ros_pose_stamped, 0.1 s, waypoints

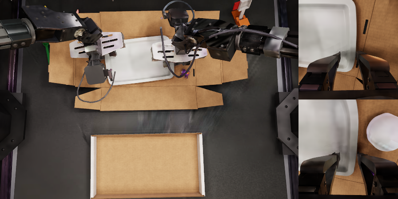R 182 -61 21, -2 17 -99, 12 -98 -17, 27. L 211 129 17, 2 -16 -99, -13 98 -16, 28. Camera -10 5 717, 12 0 -99, 0 -100 0
right_pose: {position: {x: 0.1824, y: -0.0607, z: 0.0206}, orientation: {x: -0.995, y: -0.059, z: 0.005, w: 0.086}}
right_gripper: {position: 0.0275}
left_pose: {position: {x: 0.2110, y: 0.1293, z: 0.0172}, orientation: {x: -0.068, y: 0.994, z: -0.080, w: 0.003}}
left_gripper: {position: 0.0276}

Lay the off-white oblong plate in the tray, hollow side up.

right_pose: {position: {x: 0.1797, y: -0.0537, z: 0.0441}, orientation: {x: -0.994, y: -0.061, z: 0.002, w: 0.096}}
right_gripper: {position: 0.0263}
left_pose: {position: {x: 0.2046, y: 0.1158, z: 0.0443}, orientation: {x: -0.060, y: 0.994, z: -0.092, w: 0.005}}
left_gripper: {position: 0.0256}
